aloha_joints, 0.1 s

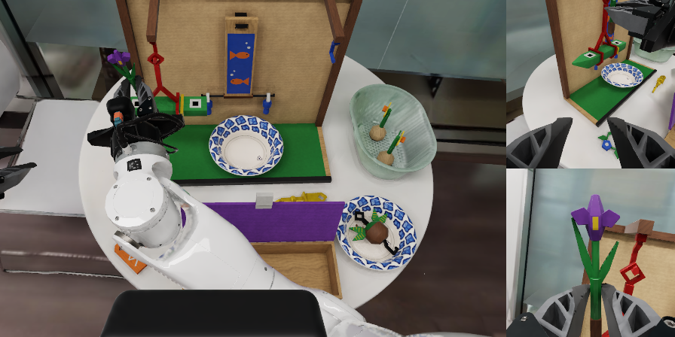R joints -66 -97 36 -101 6 35 -48, 501 137 331, 99 13 7, 12 -98 18, 7. L joints -3 21 12 -115 -68 14 -36, 387 307 277, 64 -61 -46, -69 -72 0, 30. Camera 3 -3 847, 53 -8 -84, -6 -100 6
[-0.055, 0.373, 0.216, -2.008, -1.178, 0.252, -0.629, 0.43, -1.158, -1.694, 0.623, -1.757, 0.105, 0.619, -0.830, 0.10]

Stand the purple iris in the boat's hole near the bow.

[-0.049, 0.363, 0.221, -1.984, -1.172, 0.248, -0.644, 0.44, -1.152, -1.804, 0.670, -1.611, 0.123, 0.541, -0.877, 0.00]
